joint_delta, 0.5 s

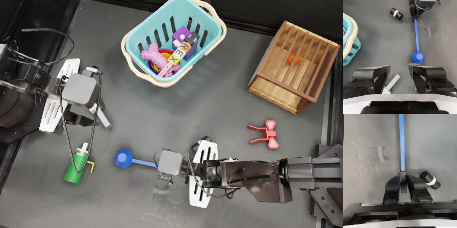R joints 11 15 30 -8 28 16, -64 -60 13, -1 32 -95, 100 3 0, 18. L joints -1 -30 47 3 44 -1, 2 172 169, 0 -50 -87, -100 0 0, 43. Camera -115 -29 700, 28 8 -96, 24 -97 -1

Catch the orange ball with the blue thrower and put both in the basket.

R507439477499611593482 L500500500500500500501
